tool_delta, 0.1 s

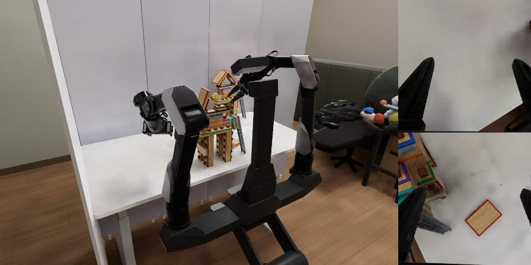R 156 337 1165, -73 68 -1, -3 -1 100, 94. L -161 423 922, 2 71 70, 100 0 -3, 82. Camera 613, 0 41 91, 100 0 0

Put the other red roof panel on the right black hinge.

R481526500487503510502 L500500500500500500501
